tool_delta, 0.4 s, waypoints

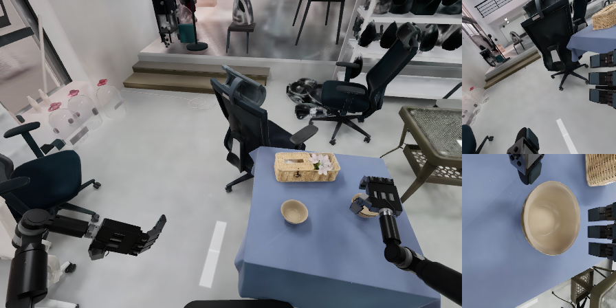R 558 865 547, 3 100 2, -82 3 -57, 111, tips -110 -42 144, -157 -169 132, -133 -191 131, -105 -208 123. L -421 791 421, -30 35 88, 95 6 30, 114, tips -112 41 144, -161 174 130, -136 197 129, -109 216 121. Base. Camera 933, -2 70 71, 100 3 0

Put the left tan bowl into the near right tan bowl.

R491508455501499500502t500501500i498498499m498498499r498497499 L500500500i500500500m501499500r501499500 B500500500
